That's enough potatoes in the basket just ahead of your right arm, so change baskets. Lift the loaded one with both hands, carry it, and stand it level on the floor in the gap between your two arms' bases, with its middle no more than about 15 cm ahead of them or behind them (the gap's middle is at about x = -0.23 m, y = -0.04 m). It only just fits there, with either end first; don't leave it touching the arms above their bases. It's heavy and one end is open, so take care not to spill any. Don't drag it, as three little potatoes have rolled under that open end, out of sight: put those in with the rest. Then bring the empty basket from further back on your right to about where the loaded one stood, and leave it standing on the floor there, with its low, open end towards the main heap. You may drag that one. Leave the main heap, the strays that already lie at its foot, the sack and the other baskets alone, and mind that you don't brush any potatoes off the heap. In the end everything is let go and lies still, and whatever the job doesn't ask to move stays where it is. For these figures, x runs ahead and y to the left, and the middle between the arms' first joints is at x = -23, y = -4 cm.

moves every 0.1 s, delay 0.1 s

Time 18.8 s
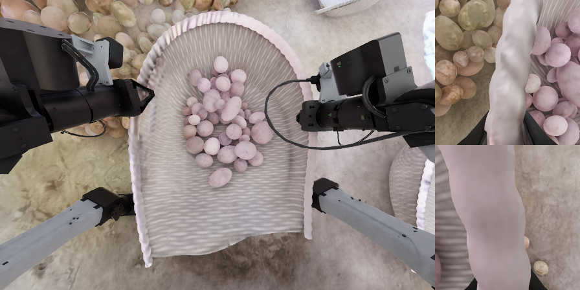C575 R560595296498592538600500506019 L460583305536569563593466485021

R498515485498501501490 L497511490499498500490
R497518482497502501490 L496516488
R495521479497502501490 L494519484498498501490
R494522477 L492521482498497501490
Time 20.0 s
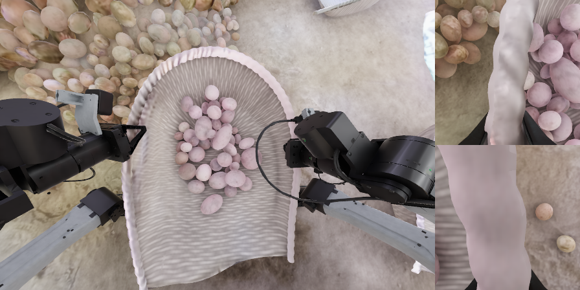C575 R554608277494592540600503508019 L454590284537568563592466481020

R497523480496503500490 L491528489497494503490
R498524480496503499490 L490529490497493503490
R499527482496503499490 L491533494497493503490
R500529484496503499490 L492535497496493503490
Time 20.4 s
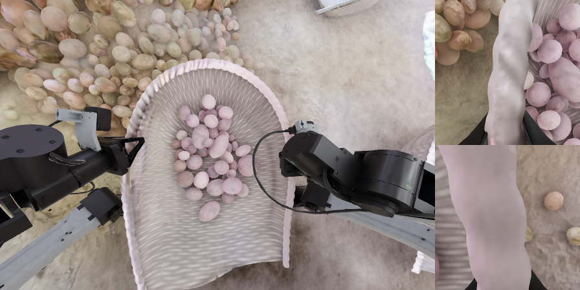C575 R552612273493591540600503509019 L452594278537568564592466482020

R502531489496503499490 L494536502497493503490
R503531492496504499490 L497537505497494503490
R504530495497504499490 L498536508497494503490
R505530495497504499490 L498535509498494503490
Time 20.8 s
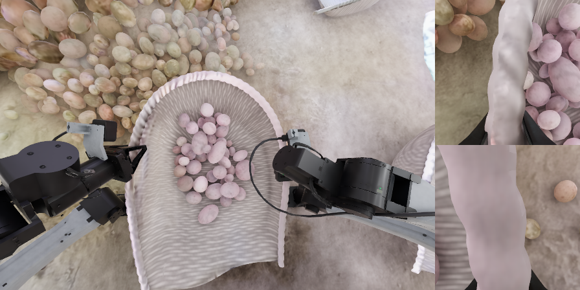C575 R551620271493592539599503510019 L451601276537568563592466482019

R505528495497504499490 L498534509498494503490
R505526495497504499490 L498532509498494503490
R504525495496504499532 L498530509497494503531
R504526493496504499532 L497532508497494503532
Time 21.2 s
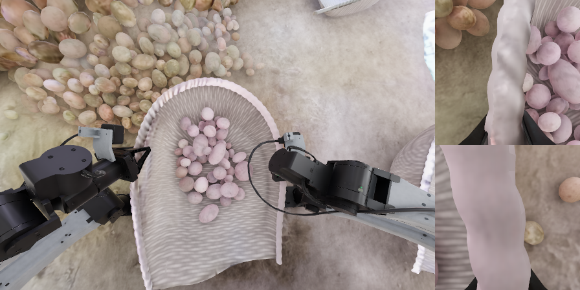C575 R551625271494591541600503509022 L452606277537567565592466482022

R506509492493500497526 L493526505495495505526
R500500500500500500500 L500500500500500500500
R500500500500500500500 L500500500500500500500
R498507495497498500500 L498516494494501505500
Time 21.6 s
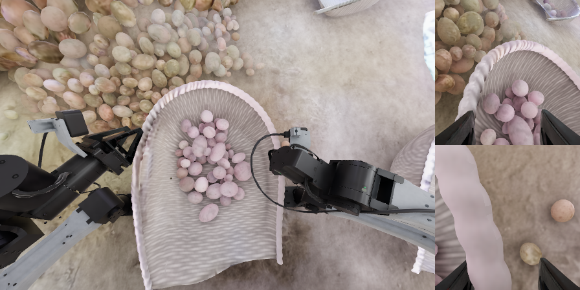C575 R552620278494584554600507500050 L453581282545533583583451474050

R499517487491496498500 L498542497487501511500
R498522482488494497500 L504582502475501521500
R497524480486493497500 L507602504469502526500
R497524479485493497500 L508604503468502526500
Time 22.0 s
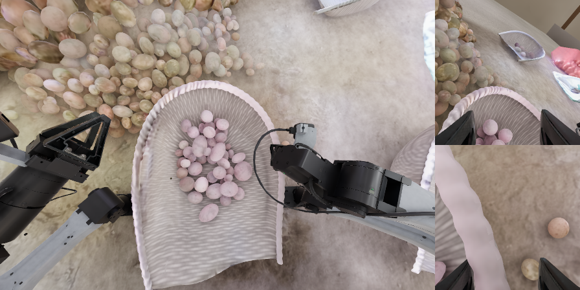C575 R552617281495580560600509497050 L451562281548508587575444464050

R497525479485492497500 L507605504468502526500
R497524479485493497500 L506602503468502526500
R497523479486493498500 L503591500471501524500
R497519481488494499500 L500574495476502520500
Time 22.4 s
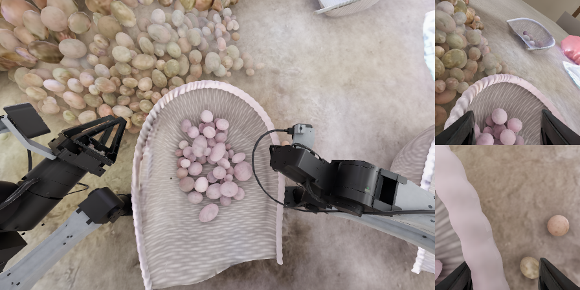C575 R552619280496581558600507498050 L453572283547520586579447469050

R497514485490495500500 L495555492482501515500
R497508489492497501500 L493540490486501511500
R497505492494498501500 L494529491489501509500
R498503495496499501500 L495523492491501507500
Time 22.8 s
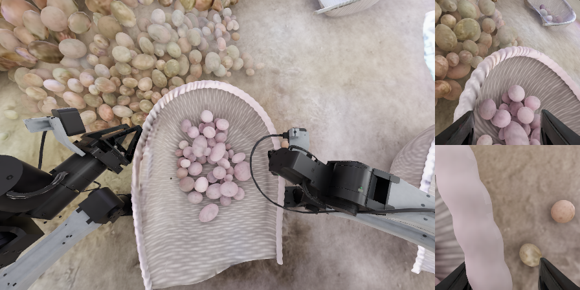C575 R551623276494586552600506501051 L453583283545535582584451475050

R499501498 L495518494493500506500
L496514496495500505500
L497509497497500503500
R500499502 L498505499
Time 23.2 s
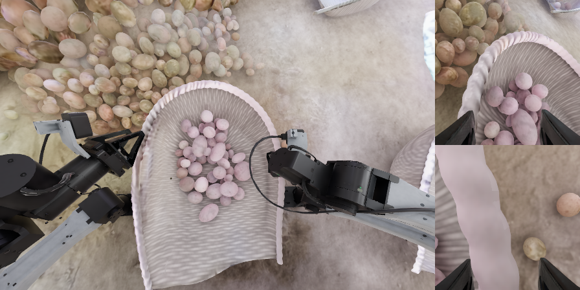C575 R551623275493587549600507503051 L453587281544542580586454477050

R501499502 L499502500
R501499502
hold
hold
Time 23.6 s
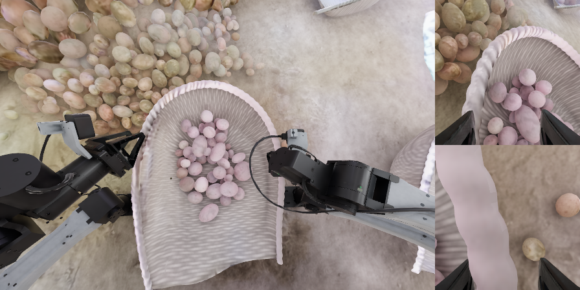C575 R551623275493587549600506502051 L452589281543543579586455477050

L500498500
R500488500499498501500 L496502500497500504500
R501478500497495501500 L492506500493500508500
R490471496491488503500 L486513499487500516500
R479470492486480503500 L483515497483502521500
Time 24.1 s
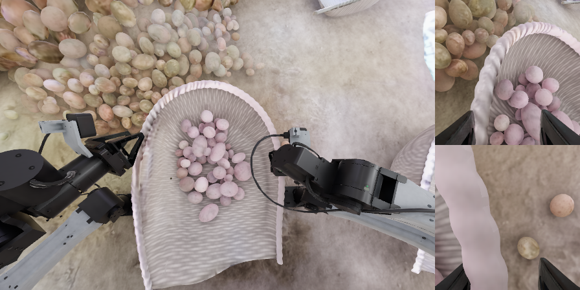C575 R552621276493588547600506503051 L450591282540549578589458481050

R480480492483479501500 L478520494477504528500
R488489494482480498500 L473526491473504532500
R509492503483487495500 L472529489471505534500
R525489512486491492500 L470530488471505534500
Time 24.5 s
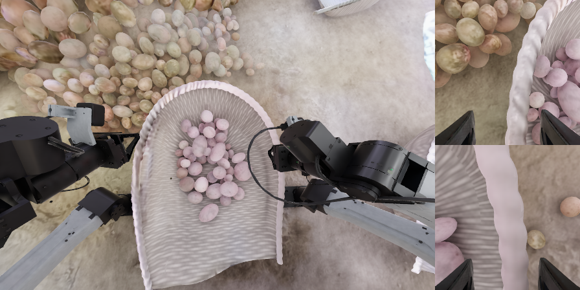C575 R549614276489594532599507515051 L444597282523574563597480488050

R529487515489494492500 L470524489476504531500
R527487513491493493500 L471517491481503527500
R520491509496493493500 L470518490484500525500
R514495504499495494500 L468520489485498524500
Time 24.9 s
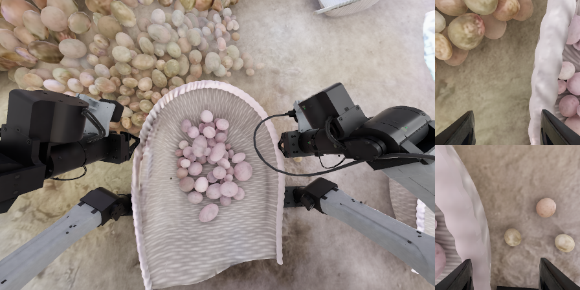C575 R557612282494598520599503514051 L441602282511589545598496483050

R502496499500494497500 L468520490488497522500
R499496500500496499500 L468520490490496521500
R498495501 L468520489491495520500
R498495502 L468520489491495520500
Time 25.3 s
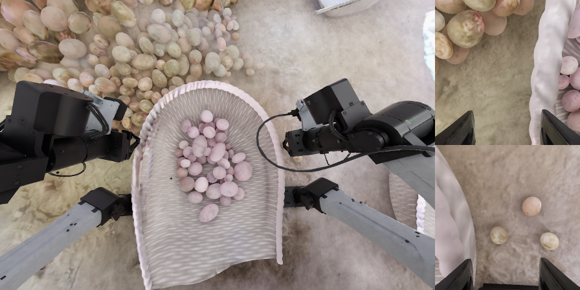C575 R560612281497598518598499518051 L441602282509591541598499481050

R498496502 L468520489491495520500
R499497502 L468519489491495520500
R499499501 L468520489491495520500
L468520489491495520500
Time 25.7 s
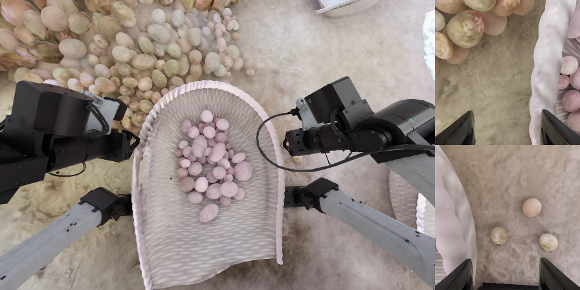C575 R560611282497598519598499519051 L441602282509591541598499481050

L468520489491495520500
L468520489491495520500
L468520489491495520500
L468520489491495520500
L468520489491495520500
L500500500500500500500
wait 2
L498502498
L498502498
R501493503504502501500 L495496498
R502486506508504502500 L492490498
R503482508510505502500 L490484499500499501500
R504481508511505503500 L490478499502499501500
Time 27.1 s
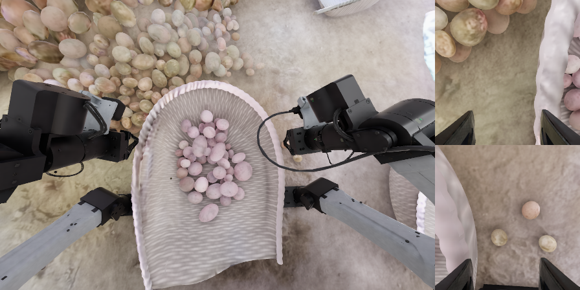C575 R560609283496597522598500518051 L440601282508591541598499482050

R504488505507504501500 L494479500505499500500
R503495502503503501500 L495482500506498500500
R502499501 L496484500507498500500
R502500500 L495483501508496500500
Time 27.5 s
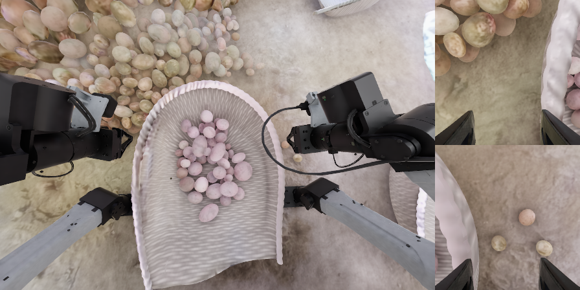C575 R560605284495596529599500516051 L438598282507590542599500483050

L493479502509496500500
L491475504509494499500
L493478503507495499500
L495484503505497500500
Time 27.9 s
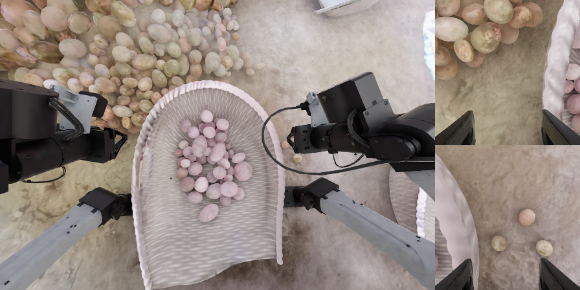C575 R560605284495596529599500516051 L436593282507587549599501485050

L496490501503497500500
L496492501503498500500
L497491501503498500500
L497491501503498500500
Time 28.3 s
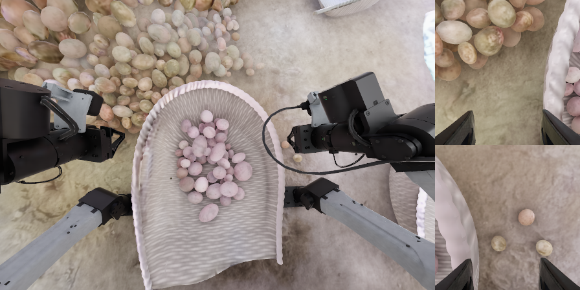C575 R561605284495596529599500515051 L436592282506586550599501486050

L498492501
L499495501
hold
hold
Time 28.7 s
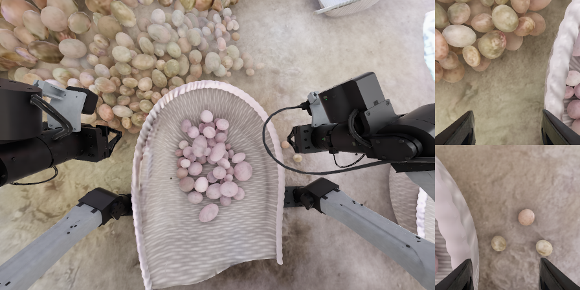C575 R561605284495596529599500515051 L435590282506585552599501487050

hold
hold
R509510502497500498500
R517519504494501496500
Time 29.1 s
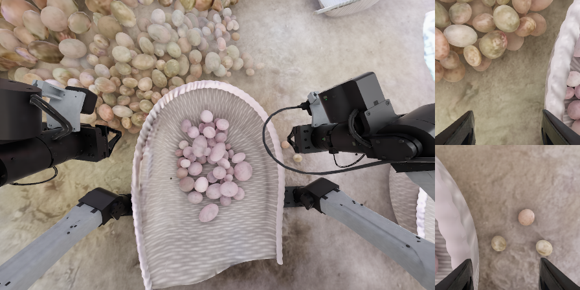C575 R561605284496596529599500514051 L435590282505585552599501488050

R523533506489499495500
R521543507485495495500
R512551508484492499500
R504555509485489502500
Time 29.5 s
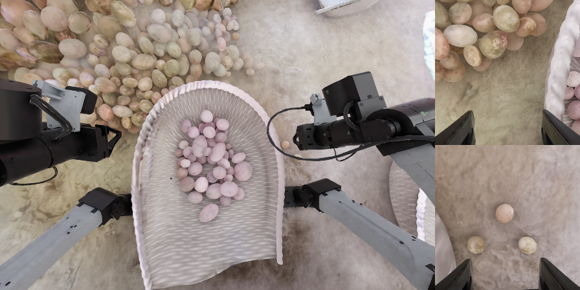C575 R570614286503598517600495509051 L435590282505585552599501488050

R497548507491490504500
R494538508496491504500
R493522507500493504500
R494512506501495503500
